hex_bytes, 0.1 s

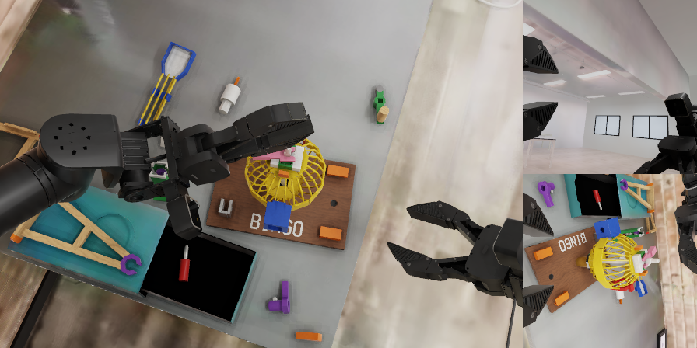R 221 832 200, -70 57 43, 53 0 85, 61. L 53 672 314, 93 -28 24, 28 96 2, 36. Camera 1013, 0 94 33, 100 0 0

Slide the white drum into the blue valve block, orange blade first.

8008008008008008006F36E281A77F83A6F8747A92
